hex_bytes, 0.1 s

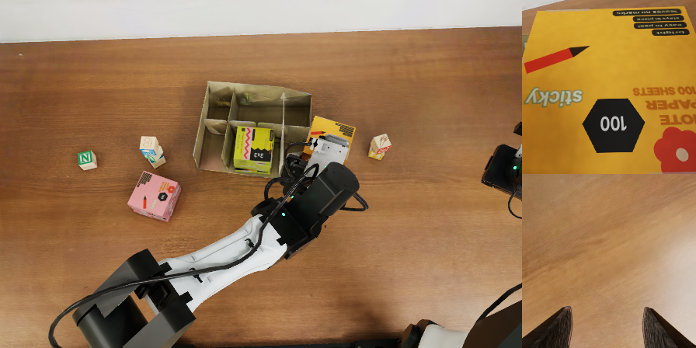R 434 717 278, 16 93 33, 89 0 -46, 44. L 120 754 318, 27 57 78, 94 1 -33, 78. Camera 899, 1 93 37, 100 -1 0

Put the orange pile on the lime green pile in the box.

8008008008008008008FA7F66BC80E84C7F47C3A04
